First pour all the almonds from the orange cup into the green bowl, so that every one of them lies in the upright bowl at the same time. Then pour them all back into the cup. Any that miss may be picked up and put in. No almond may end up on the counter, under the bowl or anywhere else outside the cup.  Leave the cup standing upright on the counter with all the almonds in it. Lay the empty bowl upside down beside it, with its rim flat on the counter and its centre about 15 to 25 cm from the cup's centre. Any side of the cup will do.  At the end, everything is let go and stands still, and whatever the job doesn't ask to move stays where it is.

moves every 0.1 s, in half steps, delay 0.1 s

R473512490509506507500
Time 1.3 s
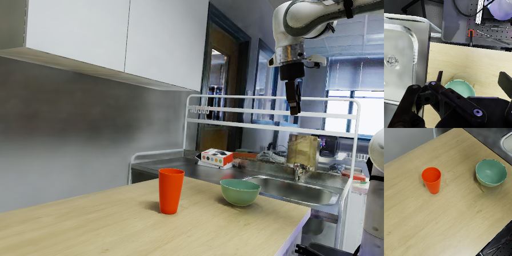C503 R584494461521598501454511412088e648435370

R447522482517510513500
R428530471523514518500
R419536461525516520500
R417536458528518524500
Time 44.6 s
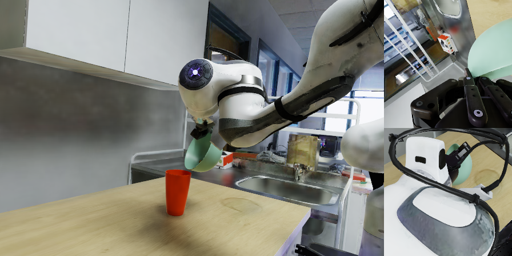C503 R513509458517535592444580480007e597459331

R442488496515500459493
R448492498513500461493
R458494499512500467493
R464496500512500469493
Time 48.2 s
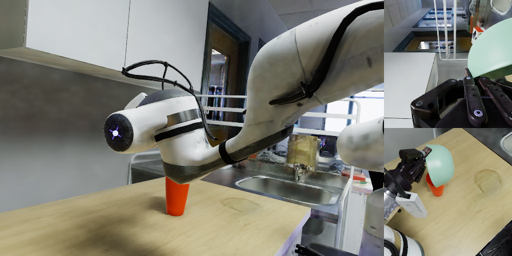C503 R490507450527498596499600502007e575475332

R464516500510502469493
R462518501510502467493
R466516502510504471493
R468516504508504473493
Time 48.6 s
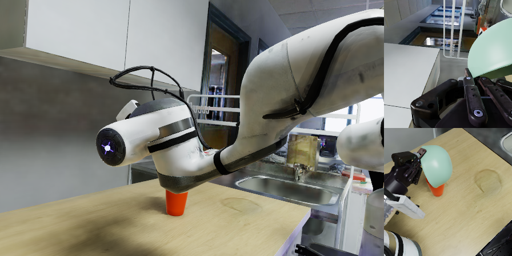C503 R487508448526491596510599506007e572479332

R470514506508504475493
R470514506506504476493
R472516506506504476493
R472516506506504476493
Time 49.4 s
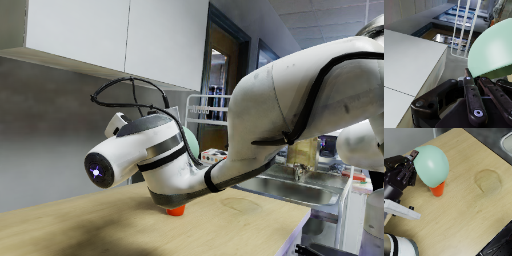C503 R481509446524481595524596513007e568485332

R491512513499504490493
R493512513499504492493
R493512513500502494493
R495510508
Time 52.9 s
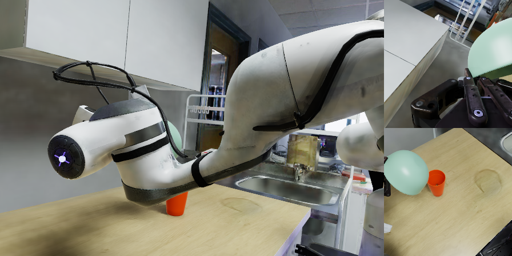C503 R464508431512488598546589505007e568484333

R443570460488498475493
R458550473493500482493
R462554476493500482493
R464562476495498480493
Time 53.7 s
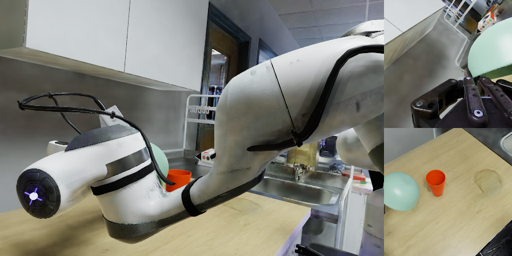C503 R455526421505497600563577499007e564488335

R459592485497492480493
R463570490497494486493
R468568494499496488493
R470562496499496490493
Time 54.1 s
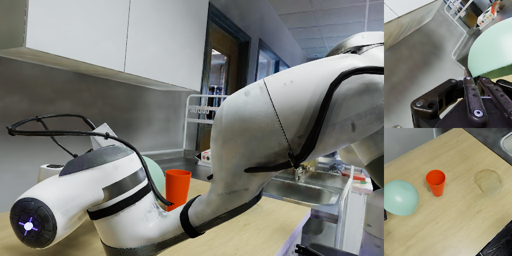C503 R453537418502499600570572500007e562492335

R470562496499496492493
R472558498499496492493
R476544500
R478540499
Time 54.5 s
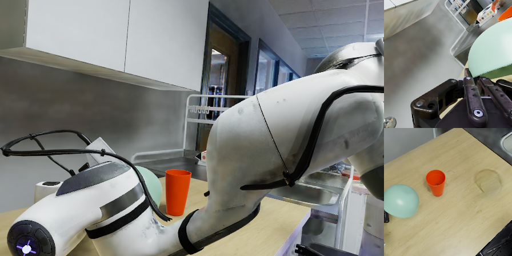C503 R451544418500500600573569500007e561495336

R478534499
R478534499
R478532501
R480532501
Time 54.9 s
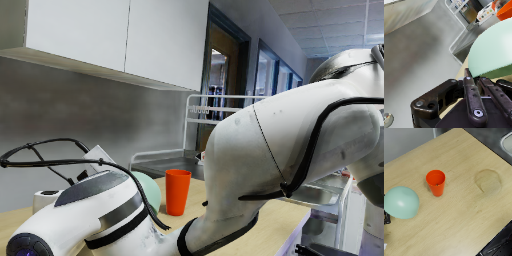C503 R451548417499500600574568501007e560497336

R482532501
R482532501
R482526501
R484520501
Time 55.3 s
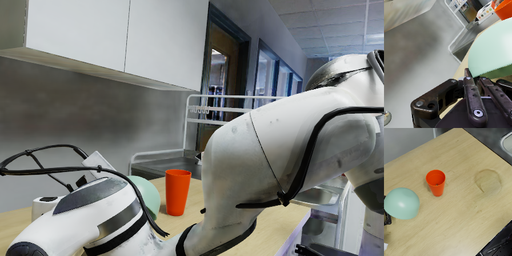C503 R450551417499500600574567501007e559499337

R484514501
R484512501
R484512501
R486512501
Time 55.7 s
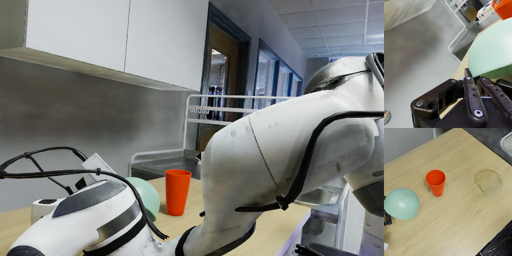C503 R450552417499500600574567501007e559500337

R488510503
R494506500
hold
R502500496
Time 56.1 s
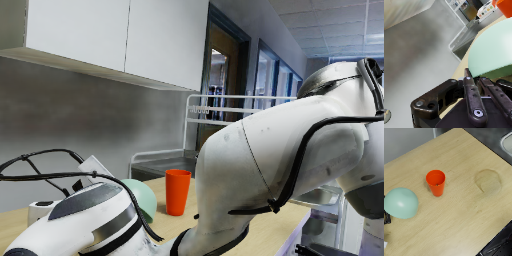C503 R448553418499500600574567501007e557501338

R504498496
R504498498
hold
hold
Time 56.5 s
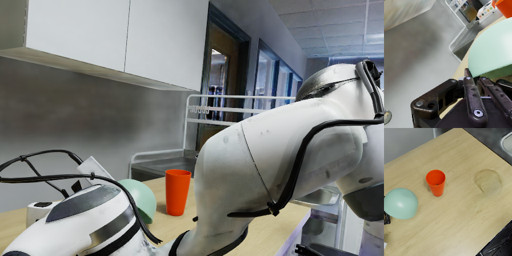C503 R448553418499499600574568501007e557502338

hold
R495502490492500505519
R489504479485500511519
R482508473477500516534
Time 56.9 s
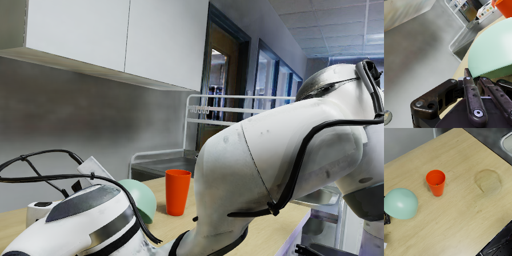C503 R448554417499500600573569500012e557502339

R478506471473502518525
R478504477471502518532
R479504481471502518523
R481508487471502516530
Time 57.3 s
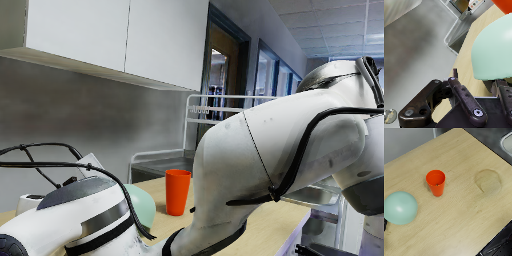C503 R446555413500510600566575493050e557500339

R481512491469502516520
R481516491469502518526
R483518493469500518516
R487522489469500518513
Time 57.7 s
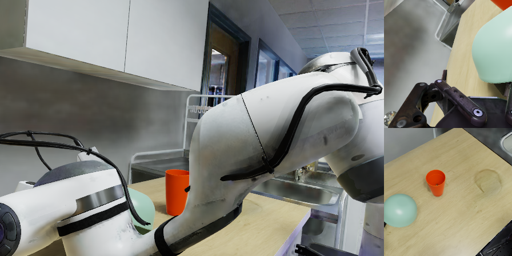C503 R445556411501522598559579482078e556496341

R493526486469502518505
R499530484469502516500
R503532484469502516500
R505532484469502516500
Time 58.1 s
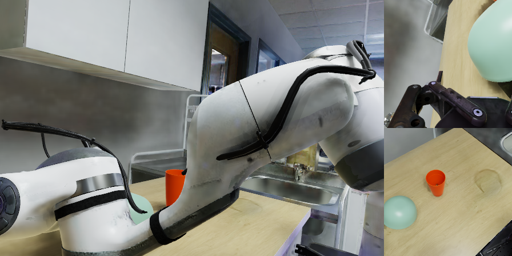C503 R444559409501533594551581471088e555493342

R505530484471502514500
R504522474477500512500
R504516466482500507500e514478493
R503512456486498505500
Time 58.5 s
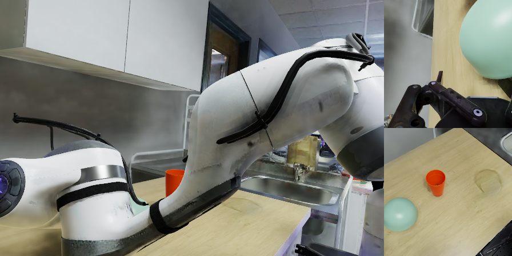C503 R444563406501543590544581461088e556490342

R502506448492496503500
R500496436494496502500
R501486426
R502460418
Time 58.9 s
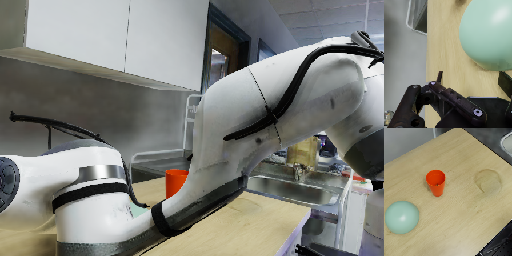C503 R444564399500547588543580458088e557490341

R502436414
R503402424
R502376438
R501354460
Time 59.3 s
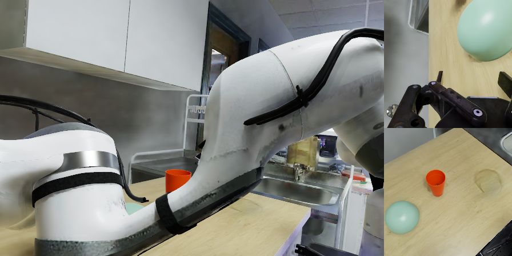C503 R445556387500547588542580458088e559488339

R501342478e524448498
R499382492502496494500e518464497
R502430498502496494500
R502476500502496494500
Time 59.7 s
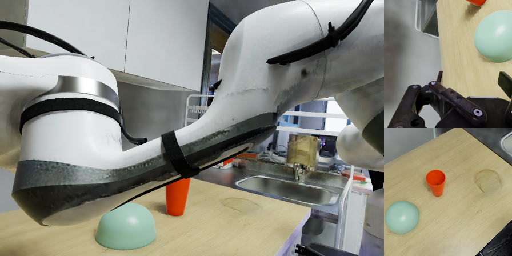C503 R444536382500548588541580456088e562481340

R502496502502496494500
R502498502502496494500
R502498502502496494500
hold
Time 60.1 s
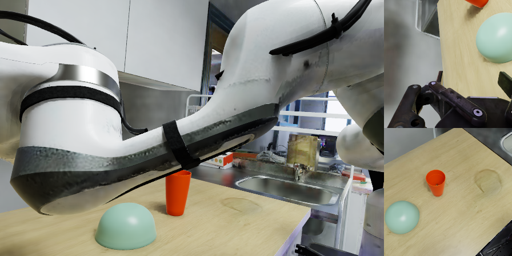C503 R444534382500548588542580456088e562480340

R502498502
R500498504
hold
hold
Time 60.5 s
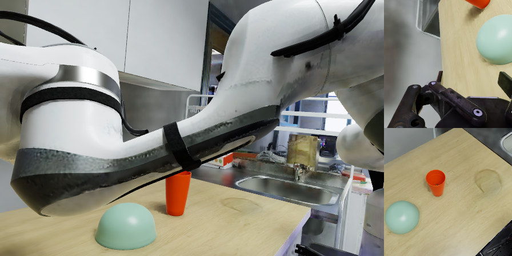C503 R445534382500548588544579457088e562481339

hold
hold
hold
hold
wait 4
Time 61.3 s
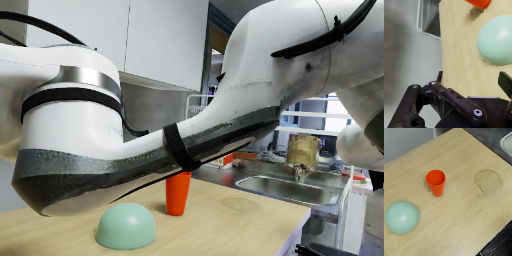C503 R445534382500547588544579458088e563481339

hold
hold
hold
hold
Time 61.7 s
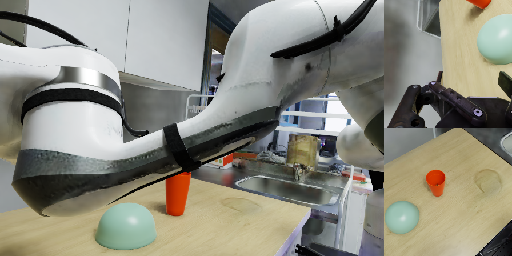C503 R445534382499547588544579458088e563481339

hold
hold
hold
hold
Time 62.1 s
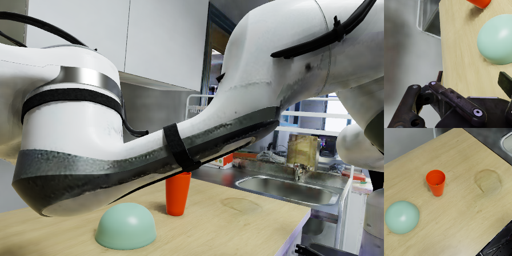C503 R445534382499547588544579458088e563481339

done
